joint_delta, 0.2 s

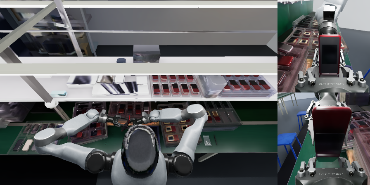R joints -152 -62 80 100 80 10 -24, 355 133 195, -14 88 -46, 99 9 -11, 53. L joints 146 11 -81 -106 -68 -6 52, 366 126 251, 4 -92 -40, -99 -10 13, 65. Camera -127 0 1282, 63 2 -77, 4 -100 0

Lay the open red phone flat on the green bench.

R505496494501503502502484 L494509497490504517490471
